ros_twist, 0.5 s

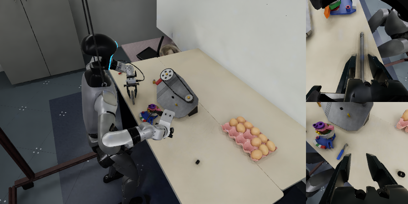R 241 -234 108, 56 52 -64, 67 -74 -2, 35. L 189 158 11, -16 -68 -72, -98 22 1, 28. Camera -68 -805 863, 28 68 -67, 93 -38 0

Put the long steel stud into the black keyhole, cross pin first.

right_twist: {linear: {x: 0.000, y: 0.000, z: 0.000}, angular: {x: 0.00, y: 0.00, z: 0.00}}
right_gripper: {position: 0.036}
left_twist: {linear: {x: 0.001, y: -0.001, z: 0.001}, angular: {x: 0.00, y: 0.00, z: 0.00}}
left_gripper: {position: 0.000}
